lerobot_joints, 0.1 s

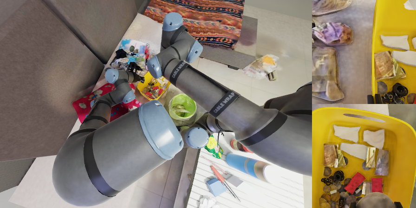R joints -55 -87 -110 -73 90 67, 447 -48 217, 1 0 -100, -53 -85 -1, 40. L joints -63 -86 -142 -29 53 59, 469 110 101, 43 -45 -78, -63 -77 11, 4. Camera 43 44 785, 28 -4 -96, -5 -100 3
{"right_j1.pos": -54.8, "right_j2.pos": -86.9, "right_j3.pos": -110.3, "right_j4.pos": -72.6, "right_j5.pos": 90.1, "right_j6.pos": 67.0, "right_grip.pos": 46, "left_j1.pos": -62.9, "left_j2.pos": -86.1, "left_j3.pos": -142.2, "left_j4.pos": -29.3, "left_j5.pos": 53.5, "left_j6.pos": 59.4, "left_grip.pos": 5}

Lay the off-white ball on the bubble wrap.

{"right_j1.pos": -58.9, "right_j2.pos": -100.2, "right_j3.pos": -96.0, "right_j4.pos": -73.7, "right_j5.pos": 90.2, "right_j6.pos": 60.3, "right_grip.pos": 0, "left_j1.pos": -62.9, "left_j2.pos": -86.1, "left_j3.pos": -142.2, "left_j4.pos": -29.3, "left_j5.pos": 53.5, "left_j6.pos": 59.4, "left_grip.pos": 0}
